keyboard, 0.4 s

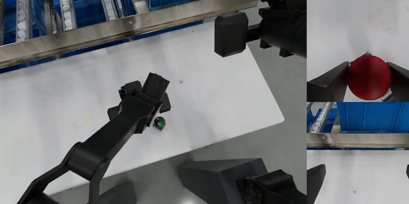R 175 310 267, -25 63 74, 95 2 30, 86. L -45 644 181, -13 93 35, 95 1 32, 34. Camera 746, 1 95 30, 100 -1 0

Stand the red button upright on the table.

L> r1 w1 e1 x34
